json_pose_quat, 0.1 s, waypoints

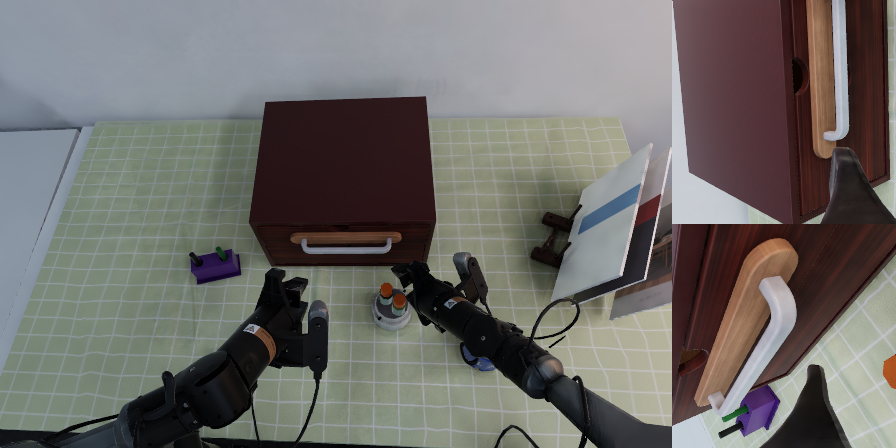R 311 -54 159, 59 50 -63, -48 -41 -78, 59. L 229 110 303, 74 -26 -63, -64 5 -77, 31. Camera 3 -11 945, 47 10 -88, 7 -99 -8
{"right": {"position": [0.311, -0.054, 0.159], "rotation": [0.391, -0.819, 0.379, -0.180], "gripper": 0.059}, "left": {"position": [0.229, 0.110, 0.303], "rotation": [0.220, -0.579, 0.691, -0.373], "gripper": 0.031}}

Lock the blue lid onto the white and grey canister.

{"right": {"position": [0.307, -0.079, 0.171], "rotation": [0.356, -0.871, 0.239, -0.239], "gripper": 0.060}, "left": {"rotation": [0.218, -0.580, 0.692, -0.371], "gripper": 0.032}}
